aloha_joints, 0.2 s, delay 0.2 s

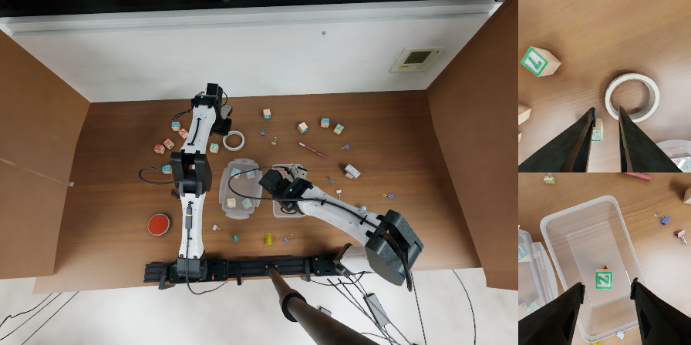R joints 46 90 56 -47 22 67, 248 -85 104, 37 -15 -92, -39 -92 0, 57. L joints -8 151 141 -71 1 12, 538 170 61, 16 -5 -99, -32 -95 0, 27. Camera 15 41 918, 36 -2 -93, -5 -100 0
[-0.135, 2.629, 2.467, -1.232, 0.024, 0.203, 0.28, 0.796, 1.565, 0.982, -0.829, 0.391, 1.174, 0.59]

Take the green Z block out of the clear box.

[-0.135, 2.642, 2.481, -1.235, 0.030, 0.210, 0.27, 0.800, 1.570, 0.989, -0.830, 0.395, 1.179, 0.59]
